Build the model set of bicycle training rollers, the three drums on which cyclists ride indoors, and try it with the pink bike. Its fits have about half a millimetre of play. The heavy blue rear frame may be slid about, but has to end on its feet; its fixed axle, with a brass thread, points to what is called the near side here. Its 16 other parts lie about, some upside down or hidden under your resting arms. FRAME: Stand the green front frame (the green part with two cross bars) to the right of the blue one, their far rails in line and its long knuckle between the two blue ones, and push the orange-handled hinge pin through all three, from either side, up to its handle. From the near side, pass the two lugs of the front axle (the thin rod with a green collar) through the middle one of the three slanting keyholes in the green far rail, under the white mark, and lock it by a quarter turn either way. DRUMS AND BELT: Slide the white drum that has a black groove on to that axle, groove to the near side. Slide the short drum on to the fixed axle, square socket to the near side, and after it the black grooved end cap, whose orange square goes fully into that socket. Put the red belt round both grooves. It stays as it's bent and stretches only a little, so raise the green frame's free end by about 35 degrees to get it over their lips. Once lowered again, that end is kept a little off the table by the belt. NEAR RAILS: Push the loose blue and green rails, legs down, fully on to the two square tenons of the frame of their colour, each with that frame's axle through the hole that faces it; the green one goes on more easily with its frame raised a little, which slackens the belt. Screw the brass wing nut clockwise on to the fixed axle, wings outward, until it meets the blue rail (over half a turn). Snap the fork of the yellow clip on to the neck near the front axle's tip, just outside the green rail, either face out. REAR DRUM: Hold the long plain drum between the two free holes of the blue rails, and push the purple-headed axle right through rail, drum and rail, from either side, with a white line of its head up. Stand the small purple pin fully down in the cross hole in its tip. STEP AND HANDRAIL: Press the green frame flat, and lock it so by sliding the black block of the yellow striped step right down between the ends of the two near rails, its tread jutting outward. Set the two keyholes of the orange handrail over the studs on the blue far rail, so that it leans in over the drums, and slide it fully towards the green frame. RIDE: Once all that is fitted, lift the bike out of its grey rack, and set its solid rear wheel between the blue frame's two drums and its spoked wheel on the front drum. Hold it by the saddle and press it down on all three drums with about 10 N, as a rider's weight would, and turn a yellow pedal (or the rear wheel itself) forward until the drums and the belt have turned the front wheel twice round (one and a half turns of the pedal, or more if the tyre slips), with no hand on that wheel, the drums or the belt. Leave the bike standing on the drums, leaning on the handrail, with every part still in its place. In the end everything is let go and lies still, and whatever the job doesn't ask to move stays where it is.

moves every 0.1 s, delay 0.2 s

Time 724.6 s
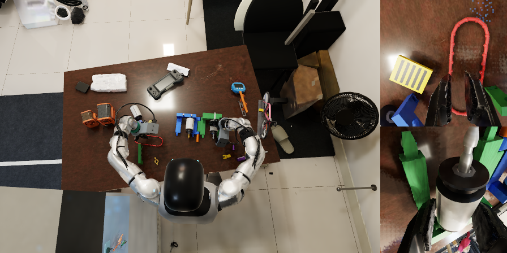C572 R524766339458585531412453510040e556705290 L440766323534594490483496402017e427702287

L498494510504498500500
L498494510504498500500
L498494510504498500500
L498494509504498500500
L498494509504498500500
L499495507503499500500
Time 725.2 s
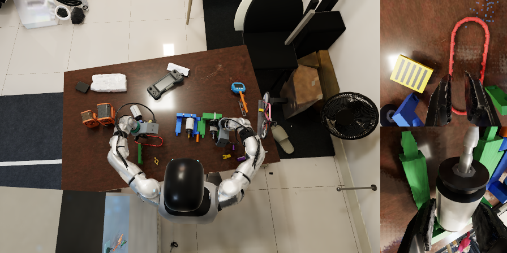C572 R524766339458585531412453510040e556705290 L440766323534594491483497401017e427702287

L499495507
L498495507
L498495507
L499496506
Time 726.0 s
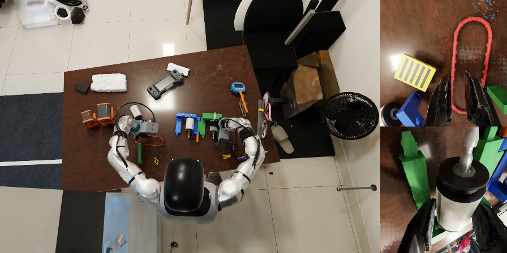C572 R524766339458585531412453510040e556705290 L440765324534594492483498401017e427701288

L498496506
L497496506
L498496506
L498496506
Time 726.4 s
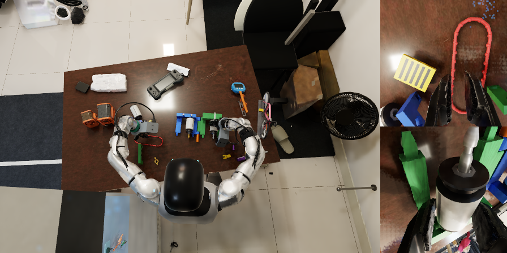C572 R524766339458585531412453510040e556705290 L440765324534594492483498401017e427701288

L498496506
L499496506
L499496505
L499496505
L499496505
L498496506
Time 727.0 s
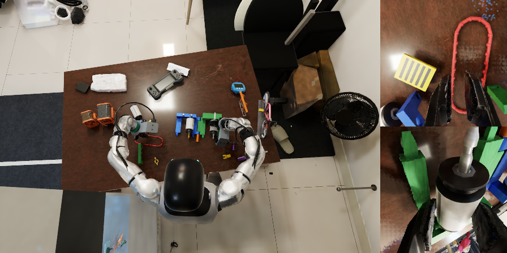C572 R524766339458585531412453510040e556705290 L440765324534594492483498401017e427701288

L498496506
L498496506
L498496506
L498496506
L499503505
L500509504
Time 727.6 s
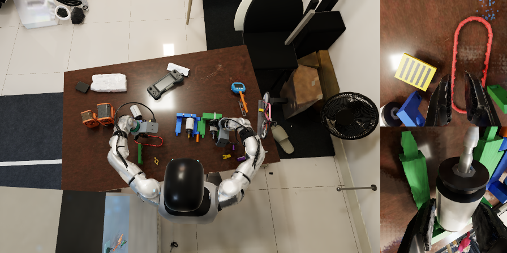C572 R524766339458585531412453510040e556705290 L440765324534594493484498401017e427702288

L500511503
L499506504
L499504504
L499505504502498501500
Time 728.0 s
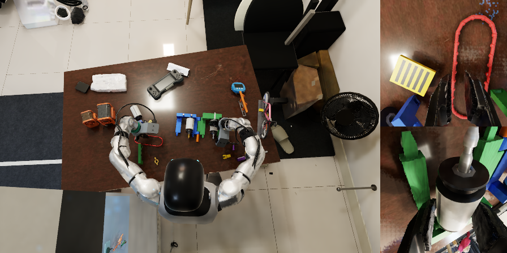C572 R524766339458585531412453510040e556705290 L440768324534594492483498401017e428704288

L499507503
L499507502
L498507501
L497506502
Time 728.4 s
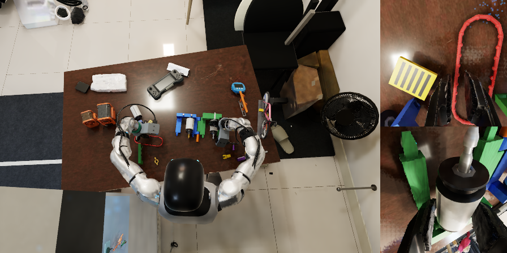C572 R524766339458585531412453510040e556705290 L441771325534594494484499401017e429705288

L498503503
L498501503
L498500502
L498500502
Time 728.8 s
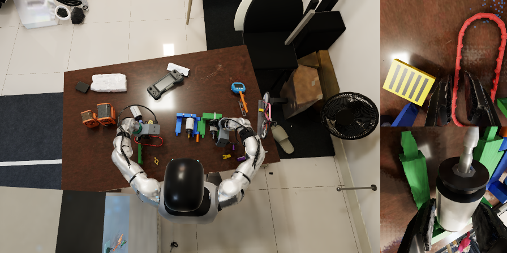C572 R524766339458585531412453510040e556705290 L441772325534594494484499401017e429706289

L498500501
L498500501
L498500501
L498500501
L498500501
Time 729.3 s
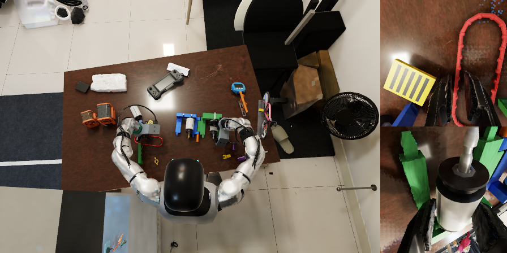C572 R524766339458585531412453510040e556705290 L441772325534594494484500401017e429706289

L498500501
L498500501
L498500501
L498500501
L498500501
L498500501
L498500501
L498500501
L498501501
L498500501
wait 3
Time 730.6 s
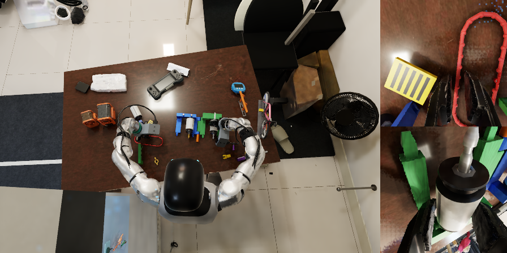C572 R524766339458585531412453510040e556705290 L441772325534594495485500401017e429706289

hold
L499500500500500500483
L499500500500500500483
L499501500500500500495
hold
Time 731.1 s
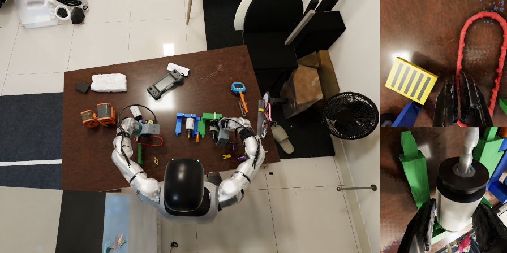C572 R524766339458585531412453510040e556705290 L441772325534594495485500401005e429706289

hold
hold
hold
hold
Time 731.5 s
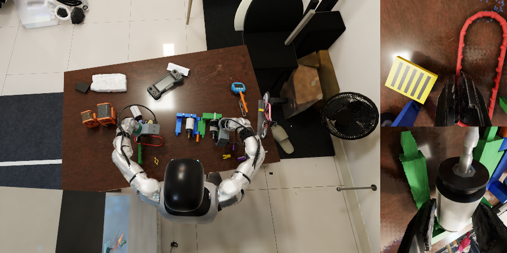C572 R524766339458585531412453510040e556705290 L440772325534594495485500401004e429706289

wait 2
R499495500499500496490 L501490500
R497491500499500492490 L501480499
R494488499499500490490 L513475498504504498497
R492486500499500489490 L524477496509508497497
R492485500499500490490 L535485495513511496497
R491486500499500490490 L540492494515513496497
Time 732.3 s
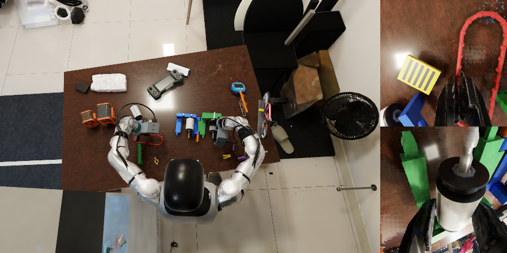C572 R523763339469590530407465511040e555703291 L443765325535594499484506401004e426701286

R489487500499499490490 L543496494516514495497
R489487500499499489490 L542495495517514495497
R489488500499500490490 L542494496517514495497
R489490500499500489490 L542493497518514495497
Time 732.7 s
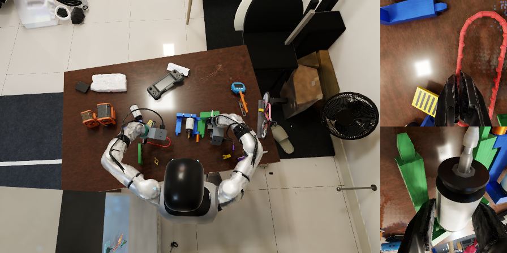C572 R521760340480594529403476511040e552700293 L454764323540591509473522406004e424696283

R488491500499500489490 L542492497518514495497
R488492500499500489490 L542492497518514495497
R493495499500500494490 L544491497519514494497
R497498499 L543491497520513493497
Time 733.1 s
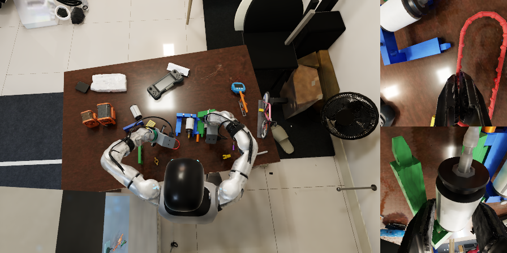C572 R517756340493596528401490511040e547698296 L467763322548586520462541417004e424696283

L542491496520511492497
L540490496520509491497
L537489497520505490497
L534488498520501488497
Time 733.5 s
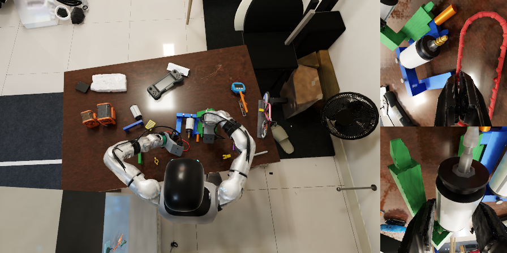C572 R515755340497596528401493511040e545698297 L481762320557576531456560433004e425698286

L528487498518498487497
L524486499517496486497
L519485500516493485497
L516486500515492484497
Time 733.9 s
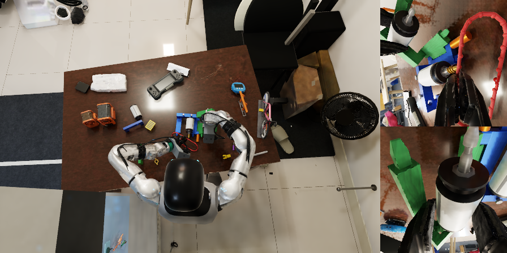C572 R515755340497596528401493511040e545698297 L490761319566561545466577446004e427704287

L513485500514490484497
L511484501513490484497
L510484501513489484497
L509484501512489484497
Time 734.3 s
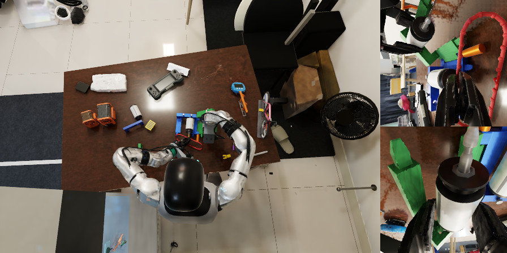C572 R516755340497596528401493511040e545698297 L494760318567542561486588455004e429712287

L508485501512489484497
L506485502512489484497
L506485501512488484497
L506484501513488484497
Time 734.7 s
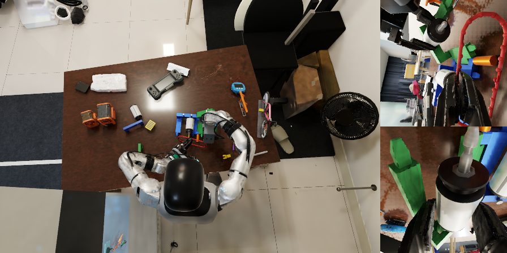C572 R516755340497596528401493511040e545698297 L497758317562521576510594466004e433723284

L506484501513488484497
L505485501513489484497
L505485501512489484497
L505485500512489483497
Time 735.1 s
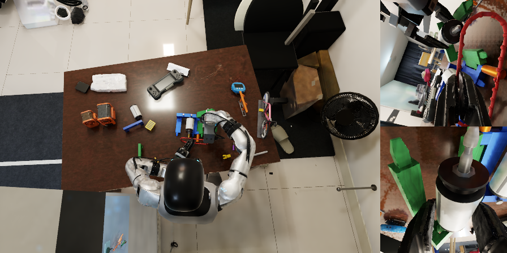C572 R516755340497596528401493511040e545698297 L498757317553504585528593479004e437732280

L504487500509493488497
L503490500506497493497
L502491499503500497497
L503492497502501497497
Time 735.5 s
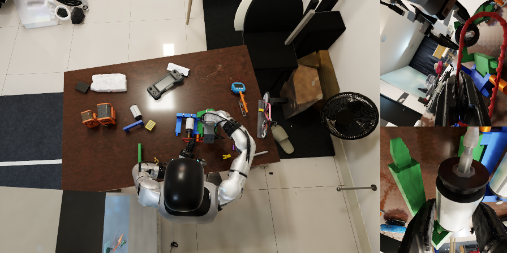C572 R516755340497596528401493511040e545698297 L499755317541488590543590492004e442738276

L504492497501502497497
L504493497501502497497
L505493497501502497497
L505493497501502497497
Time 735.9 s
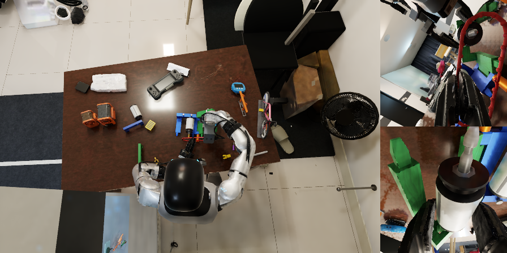C572 R516755340497596528401493511040e545698297 L499754318540487591543590494004e442738276

L505493497501502497497
L504493497501502497497
L504493497501502497497
L505493497501502497497
L505493497501502497497
L505493497501502497497
L505493497501502497497
L504494498501502497497
L502496499
L500499500500500499497
L499501501
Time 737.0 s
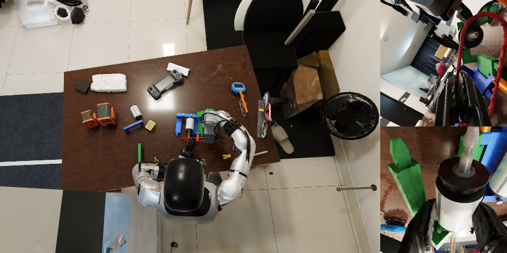C572 R516755340497596528401493511040e545698297 L500754317541486590544589493004e442738276

L498502501500499501497
L499502501
L501499499
L502497498500501499497
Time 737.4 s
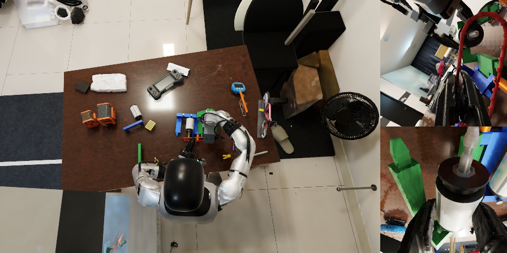C572 R516755340497596528401493511040e545698297 L499754318540487590544590494004e442738276

L503495497
L504494497501502497497
L503495498e500502496
L503496499e500502496
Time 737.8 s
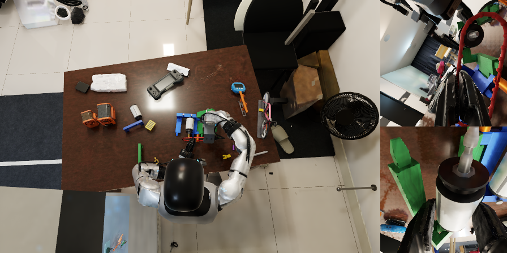C572 R516755340497596528401493511040e545698297 L499754317541487590544590493004e442738276

L502497499
L501497500
L501498499
L501498499
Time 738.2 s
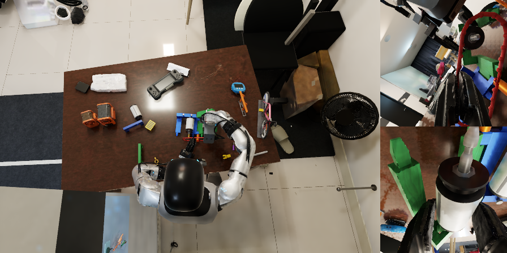C572 R516755340497596528401493511040e545698297 L500753317541486590545589494004e442738275

L501498499
L501498499
L502498499
L502498499
hold
L501499503
L501499508
L501499511
L501499512500500499497
L501499512
